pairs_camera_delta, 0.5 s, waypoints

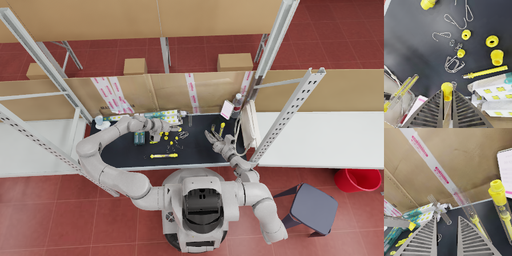R 110 28 1468, -49 -57 66, 82 -4 57, 37. L -97 0 1508, 58 6 81, -75 -35 56, 15. Camera 1453, 0 -46 -89

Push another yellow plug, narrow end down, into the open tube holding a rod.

R: position x=-47 y=-18 z=-38 rotation rx=-7.6 ry=-29.8 rz=+14.2 grip=+2 | L: position x=+23 y=-17 z=-64 rotation rx=-5.4 ry=+20.3 rz=-28.3 grip=-5
